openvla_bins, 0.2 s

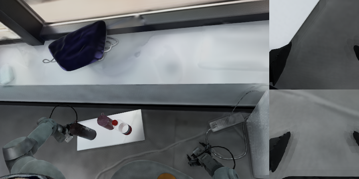R 325 329 1176, -20 -17 97, 73 -68 3, 92. L -425 292 1445, 19 27 94, -71 70 -5, 92. Camera 1260, -31 -37 -88

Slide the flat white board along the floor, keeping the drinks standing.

128 128 128 128 128 128 255 139 129 123 123 130 125 255
